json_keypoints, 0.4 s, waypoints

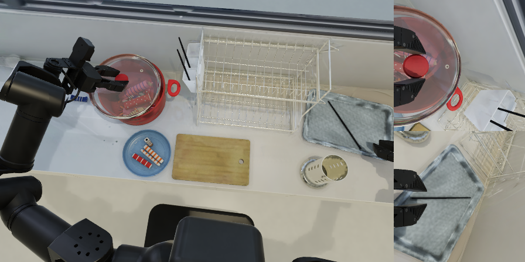R 455 -604 108, 56 37 -74, 54 -84 -1, 24. L 542 356 225, 45 -40 -80, -66 -76 1, 48. Camera 147 35 1019, 29 4 -96, 13 -99 0
{"right": {"points": [387.5, -648.9, 196.3, 443.2, -585.9, 107.9, 467.0, -622.6, 107.6]}, "left": {"points": [487.7, 404.1, 321.1, 519.4, 330.7, 225.4, 563.7, 381.8, 224.8]}}

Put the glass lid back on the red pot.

{"right": {"points": [387.5, -648.8, 196.4, 443.2, -585.7, 108.2, 467.1, -622.5, 107.8]}, "left": {"points": [500.2, 390.0, 286.9, 542.4, 327.1, 191.2, 570.5, 361.9, 191.2]}}
